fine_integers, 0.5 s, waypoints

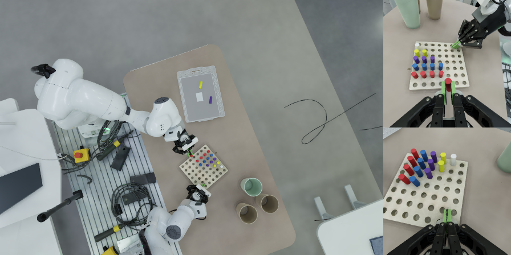R 421 -151 30, 55 34 -76, 53 -85 0, 0. L 415 29 101, 11 -75 -66, -94 -29 18, 12. Camera 406 -19 1437, 5 13 -99, 94 -35 0
42095,-15124,2978,-26769,-7596,-9860,10,41462,2933,10136,19908,-13562,7370,1204

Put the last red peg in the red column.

41928,-15207,2679,-26867,-7664,-9750,8,40369,-141,7726,20113,-11735,10707,40
